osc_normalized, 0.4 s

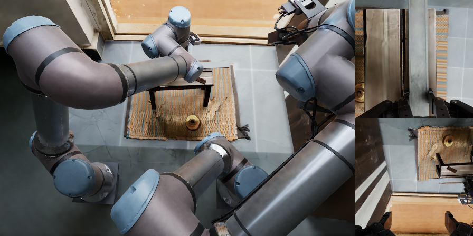R 376 -341 613, 49 -1 -87, 0 100 -2, 87. L 529 -30 218, 0 0 -100, 100 7 0, 34. Camera -49 -50 1170, 32 2 -95, 4 -100 0

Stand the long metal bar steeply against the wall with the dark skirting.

[0.000, 0.000, 0.000, 0.000, 0.000, 0.000, -0.99, 0.004, 0.000, 0.091, 0.000, 0.000, 0.000, 0.99]
